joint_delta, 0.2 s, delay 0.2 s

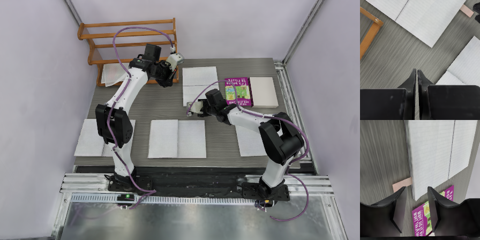R joints 37 105 64 -4 2 -65, 404 -52 75, 59 40 -70, 76 2 65, 31. L joints -14 110 106 -49 24 28, 446 135 199, 42 -53 -74, -77 -64 2, 0. Camera -154 23 949, 47 7 -88, 6 -100 -5

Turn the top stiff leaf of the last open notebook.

R501527502507504491499 L506513494505479507500
